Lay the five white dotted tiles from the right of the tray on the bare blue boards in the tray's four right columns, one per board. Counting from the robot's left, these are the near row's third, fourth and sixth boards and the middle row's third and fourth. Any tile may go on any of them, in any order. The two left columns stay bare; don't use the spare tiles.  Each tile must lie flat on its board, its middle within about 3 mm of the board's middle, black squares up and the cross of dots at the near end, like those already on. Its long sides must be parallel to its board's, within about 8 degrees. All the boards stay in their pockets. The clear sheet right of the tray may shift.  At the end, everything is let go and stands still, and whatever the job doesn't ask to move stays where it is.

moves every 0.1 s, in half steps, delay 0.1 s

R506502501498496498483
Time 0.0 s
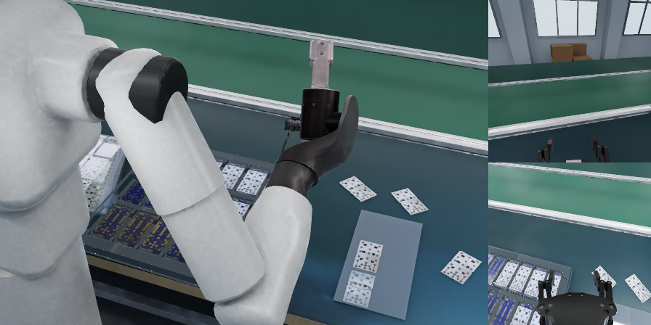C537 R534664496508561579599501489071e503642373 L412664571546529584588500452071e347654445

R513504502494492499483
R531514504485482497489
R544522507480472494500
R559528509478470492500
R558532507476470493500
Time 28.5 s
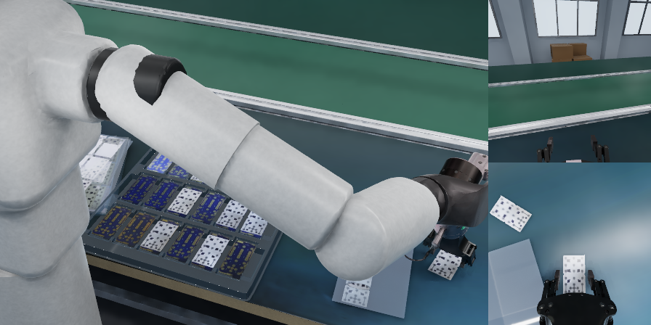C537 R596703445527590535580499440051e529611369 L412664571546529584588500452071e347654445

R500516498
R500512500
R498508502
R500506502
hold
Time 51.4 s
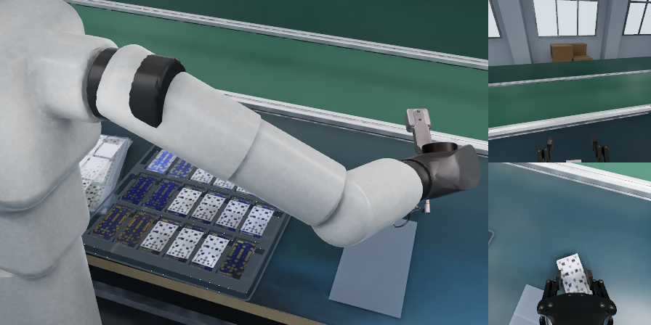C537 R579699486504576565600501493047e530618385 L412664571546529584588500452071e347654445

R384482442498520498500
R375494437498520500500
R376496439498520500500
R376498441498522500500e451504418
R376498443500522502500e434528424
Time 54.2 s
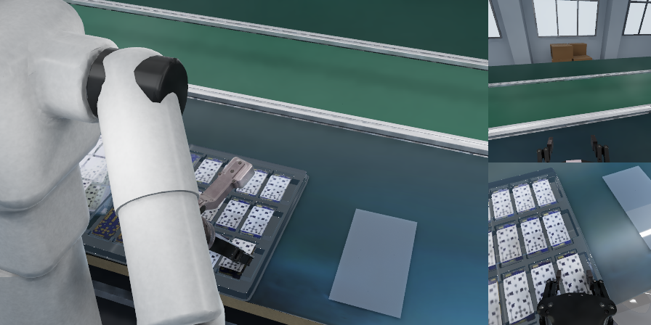C537 R497700445542576549576500434046e485625339 L412664571546529584588500452070e347654445

R500512500
R500512500
R500508500
R500506500
R500506500
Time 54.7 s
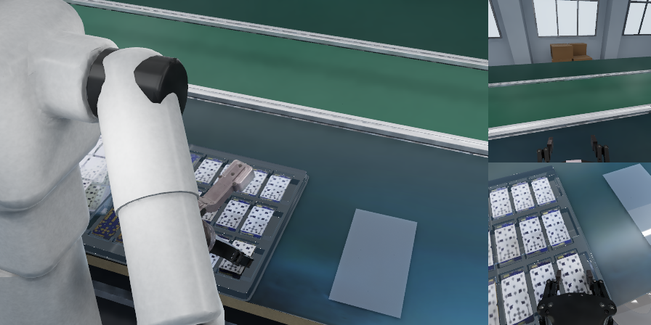C537 R497702445542576549575500434046e485625339 L412664571546529584588500452070e347654445

hold
hold
hold
hold
R500500500500498500514
hold
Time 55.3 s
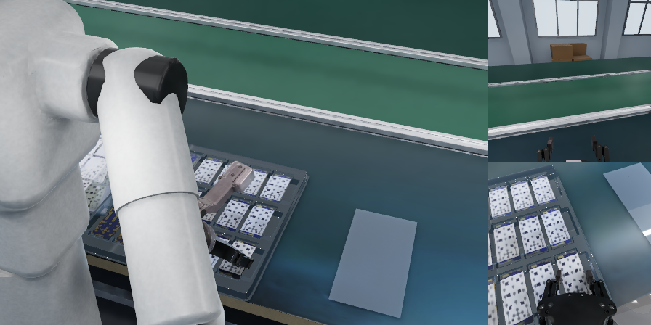C537 R497702445542576549576500435049e485625339 L412664571546529584588500452070e347654445

hold
R500500498498500500491
R500500498498500500490
R500500500500500500493
hold
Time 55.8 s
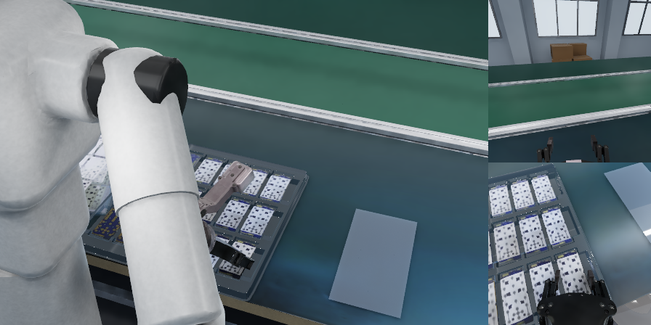C537 R497702445542577549576500435050e485625339 L412664571546529584588500452070e347654445

hold
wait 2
R500492500
R500484500
R504478497500496500500
R507480495498492500500
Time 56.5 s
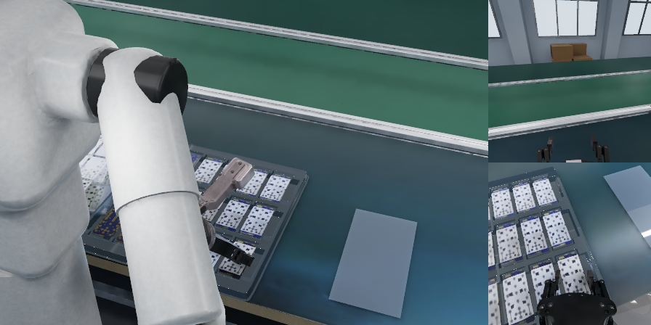C537 R497699445542576549576500436049e488622339 L412664571546529584588500452070e347654445

R520478488495478503500
R531476484493466504500
R545476479492462500500
R544482477490460500500
R544486475490458502500
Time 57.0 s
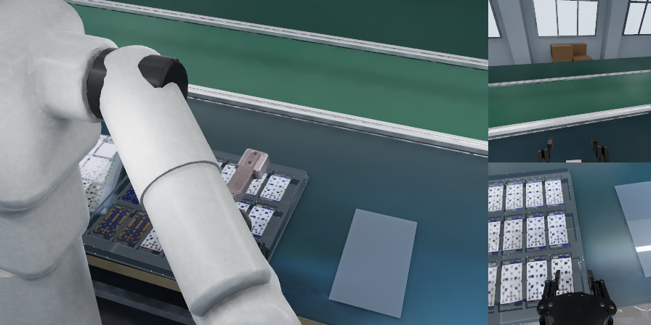C537 R504694442524580554591500459049e502607337 L412664571546529584588500452070e347654445

R544488473490458502500
R543494471488464500500
R540496474490470500500e489470488
R529496482494480499500e472498481
R526496489496492499500
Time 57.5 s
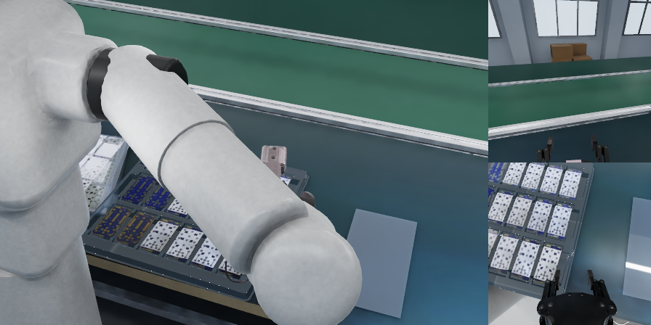C537 R512692437506585553599500489049e509592337 L412664571546529584588500452070e347654445

R512498498
R505500497e491506496
Re489508494
hold
hold
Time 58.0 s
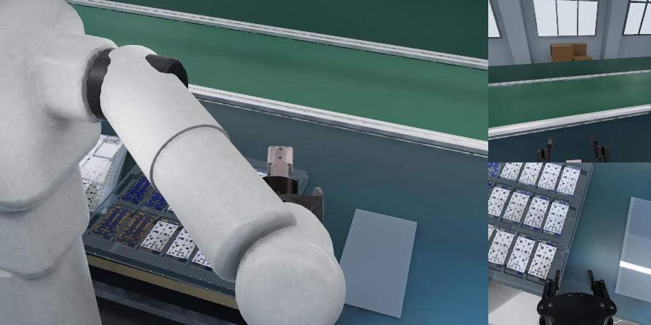C537 R514692437505585552600500491049e507592335 L412664571546529584588500452070e347654445

hold
hold
hold
hold
hold
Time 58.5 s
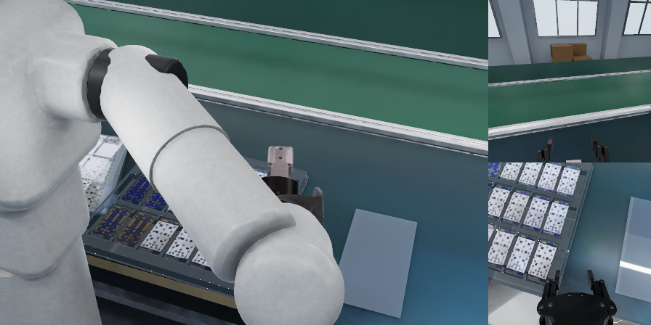C537 R514692437505585552600500491049e507592335 L412664571546529584588500452070e347654445

hold
hold
hold
hold
hold
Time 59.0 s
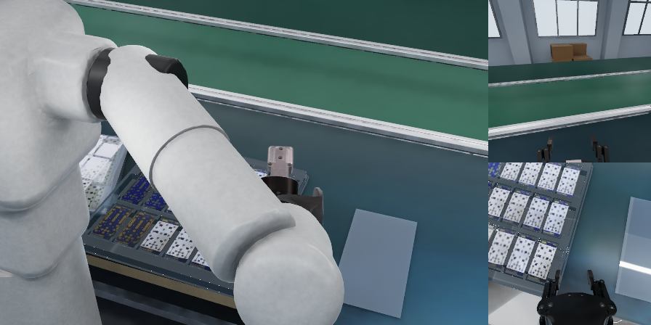C537 R514692437505585552600500491049e506592335 L412664571546529584588500452070e347654445

hold
hold
hold
hold
hold
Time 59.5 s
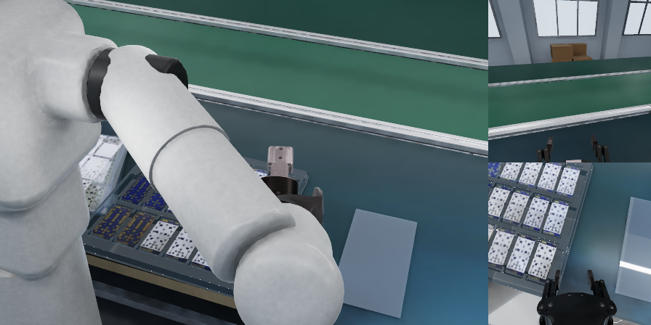C537 R514692437505585552600500491049e506592335 L412664571546529584588500452070e347654445

done
